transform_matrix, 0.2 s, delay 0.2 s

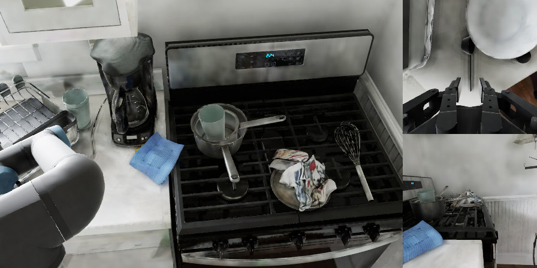R 325 569 79, 0 -1 -100, -34 -94 1, 27. Camera -186 -107 1103, 64 13 -76, 20 -98 0
matrix: 0.940 -0.343 -0.001 0.325 -0.343 -0.939 -0.006 0.569 0.001 0.006 -1.000 0.079; gripper: 0.027

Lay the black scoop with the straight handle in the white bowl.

matrix: 0.945 -0.326 -0.003 0.326 -0.326 -0.945 0.000 0.568 -0.003 0.001 -1.000 0.053
